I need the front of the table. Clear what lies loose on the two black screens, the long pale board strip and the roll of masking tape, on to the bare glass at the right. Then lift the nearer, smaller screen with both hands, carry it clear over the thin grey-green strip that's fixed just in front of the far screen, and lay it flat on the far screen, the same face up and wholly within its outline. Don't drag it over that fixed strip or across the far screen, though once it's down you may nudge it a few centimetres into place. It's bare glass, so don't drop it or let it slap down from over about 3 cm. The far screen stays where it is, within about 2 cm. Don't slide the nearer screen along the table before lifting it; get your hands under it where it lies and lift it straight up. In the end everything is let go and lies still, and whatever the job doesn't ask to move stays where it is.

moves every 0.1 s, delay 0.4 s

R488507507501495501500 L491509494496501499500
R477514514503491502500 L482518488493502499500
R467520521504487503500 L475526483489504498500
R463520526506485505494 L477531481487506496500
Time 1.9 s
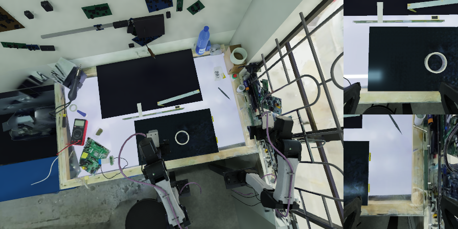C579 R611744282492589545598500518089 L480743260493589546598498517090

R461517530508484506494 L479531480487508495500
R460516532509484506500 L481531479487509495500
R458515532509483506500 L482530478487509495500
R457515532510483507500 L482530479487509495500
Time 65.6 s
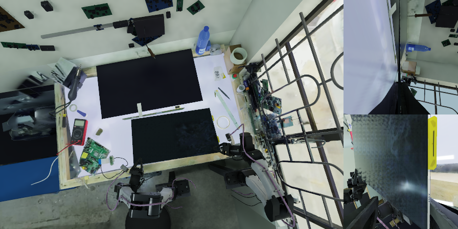C579 R566788253419559508558581487051 L456789239520522596499403522002

R496489504505498504500 L500492502504497494498
R496489504505498504500 L500492502504497494498
R496489504505498504500 L500491502504497494498
R496489504505498504500 L500492502504497494498
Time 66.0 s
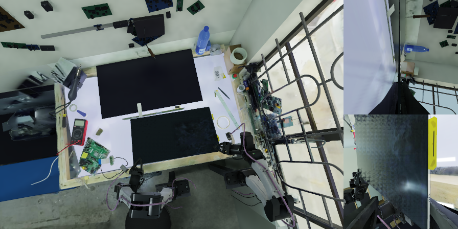C579 R566786254419558509557582489051 L455788239519520596498402521002

R494486513503499502500 L495480511506498496498
R492483521502499499500 L491469520509498497498
R492483526499500496500 L487461527511499499498
R491489533501502495500 L487469530508500500498
R491496537504504495500 L488482530504501499498
R494502528504504495500 L490491523503501499498
R492500533507504496500 L488492524502502500498
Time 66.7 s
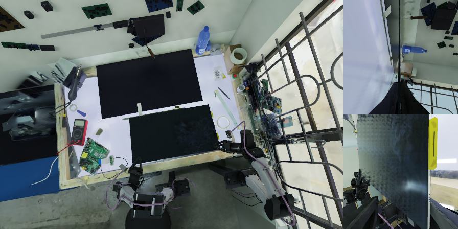C579 R565782258418556509556583491051 L454784241518518597498402519002

R491497541509504496500 L488490525502503501498
R493499535508504496500 L490487520503503503498
R491499539508504496500 L487484527505504504498
R489498542508504496500 L481481536506504506498
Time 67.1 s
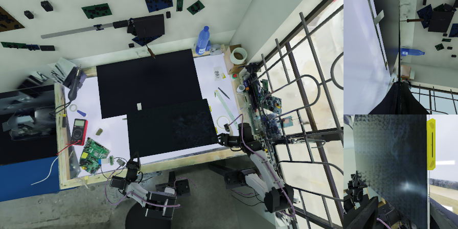C579 R562779266419558510557581491051 L452780249518519597498402520002

R486498548507504495500 L477479543506504507498
R485498552508505496500 L475480546507504508498
R485499554510506497500 L475479547509503510498
R486500554511506497500 L476479546510503511498
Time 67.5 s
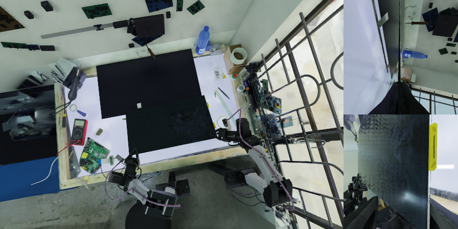C579 R559778275420559513558581492051 L449782254518524595495403525002

R486501554510506497500 L476477548511503513498
R486501554510506497500 L475474550513503515498
R487501550509506497500 L476472547513503516498
R488502551509506497500 L477472547514503516498
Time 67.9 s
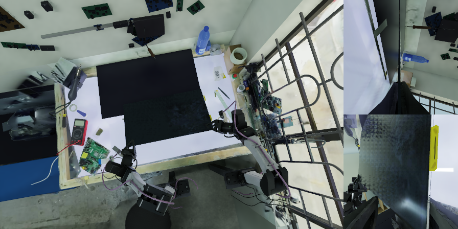C579 R554778287421559515559581493051 L444782266519526595493404528002

R487502553509506497500 L477471549514502517498
R488502550509506497500 L478472546514502517498
R488504550508506496500 L478471548514502517498
R487504549507506496500 L477470549515502517498
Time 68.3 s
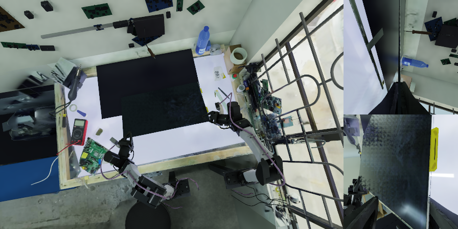C579 R549778300421558518558581494051 L439784279519526595492404528002

R488504546507506496500 L478469546515502517498
R489507544505506495500 L479470548515502517498
R490510543503506494500 L480471549514502517498
R491510539502506494500 L481471546514502516498
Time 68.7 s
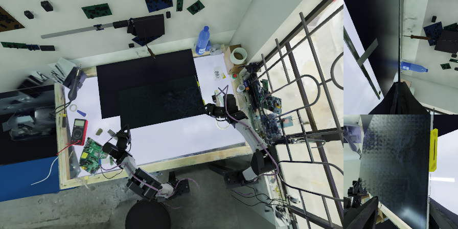C579 R544779312421558521558581495051 L435784290519526595492404528002

R491511541502506494500 L481472547513502515498
R490510542503506495500 L481475548512502514498
R490509541503506495500 L482476545512501513498
R489510542504506495500 L483474546513501514498
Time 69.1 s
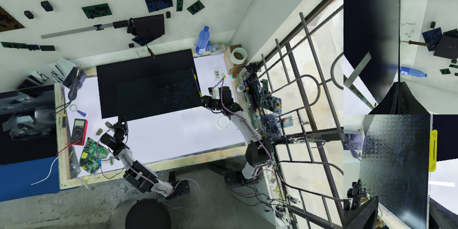C579 R540780324422558523559581496051 L430785303519525595493404527002

R489509543504506496500 L483472546514501515498
R488508542505506496500 L483469546515502515498
R490511539505506496500 L485471543515502516498
R491513535505506496500 L488474539515502516498
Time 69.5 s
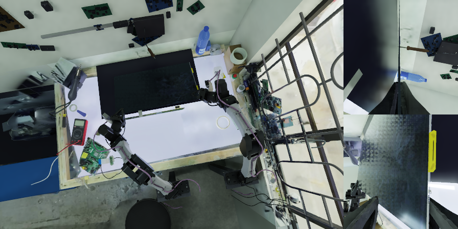C579 R535781335423558525559580495051 L426785314520525595493404526002

R493520530507505497500 L492483529517502518498
R495526526510505499500 L495490521519502520498
R500530521510505498500 L495500513517501518498
R502531521511505498500 L493504511516500517498
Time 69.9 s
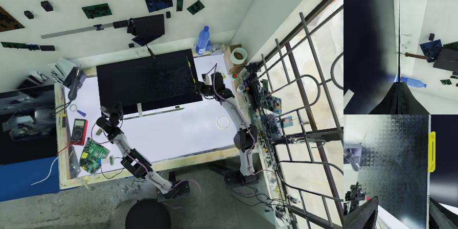C579 R531782346423557527559581497051 L421786325519524595494403525002

R504533519509506497500 L492508508514499516498
R507535518508506497500 L490511507512498515498
R507526518507506497500 L491503506512498514498
R509521517507507496500 L488506503509496511514
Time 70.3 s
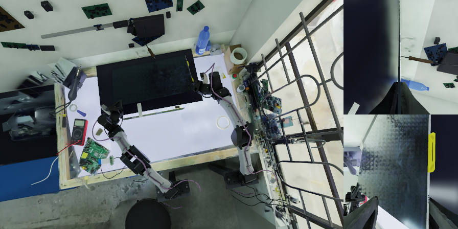C579 R530789350423557529559581497051 L420794329519524595493403525002

R511517516507507495500 L486509500506494508505
R513519513505508494500 L483515497504492506500
R515520511504508494500 L480523495501490503500
R514518509504507493500 L482520496497491503507
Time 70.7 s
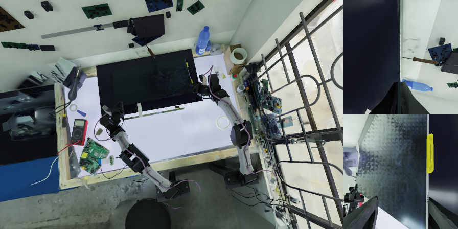C579 R530797351423556530559581498051 L420799329519521596496403523003

R512514510506506493500 L482515497493491503507
R510508511507505493500 L483510497490492504510
R509505511509504493500 L482505498488492505506
R509506511510504492500 L482498499485492506515
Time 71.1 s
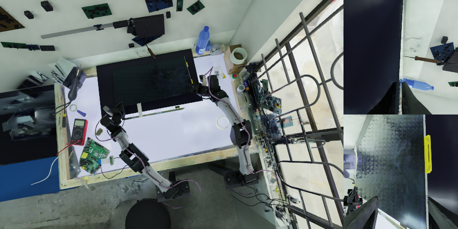C579 R531800351425557532560580499051 L421803328520522595495403523005

R509508510510505492500 L483496499482493505512
R510508510510505491500 L485503498479494504517
R508505510511504492500 L487509497477495503511
R506502510511504492500 L491513498476495502517
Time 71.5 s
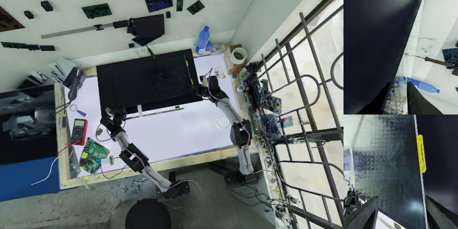C579 R532802352427559534562578499051 L422809326522533592490407536018

R506503508510504492500 L494519498476497501512
R516507505508503492500 L488513495487497505506
R525506505508503493500 L482504491498497509500
R531505505508502495500 L485502485502497508500
